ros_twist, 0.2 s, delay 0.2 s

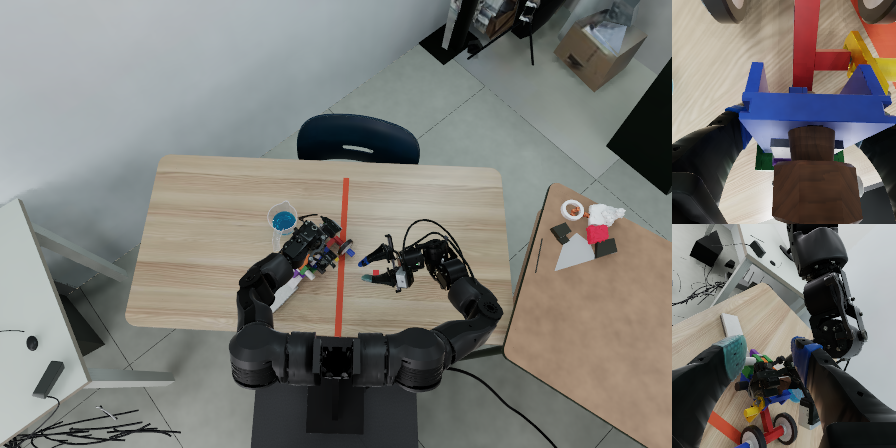R 227 -66 252, -23 97 -8, 71 22 66, 32. L 325 70 60, 2 -1 -100, -70 -72 0, 60. Camera -41 -6 1324, 35 1 -94, 2 -100 -1

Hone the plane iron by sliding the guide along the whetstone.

right_twist: {linear: {x: 0.000, y: 0.000, z: 0.000}, angular: {x: 0.00, y: 0.00, z: 0.00}}
right_gripper: {position: 0.033}
left_twist: {linear: {x: -0.064, y: 0.060, z: -0.014}, angular: {x: 0.00, y: 0.00, z: 0.00}}
left_gripper: {position: 0.019}
